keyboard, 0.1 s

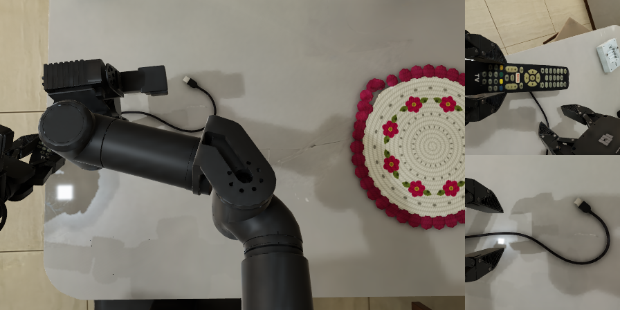R -207 852 134, 1 100 1, 13 1 -99, 59. L -343 827 57, 19 85 50, 93 0 -36, 48. Camera 902, 4 100 4, 100 -4 0

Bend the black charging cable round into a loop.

R> f3 x8 L> x43
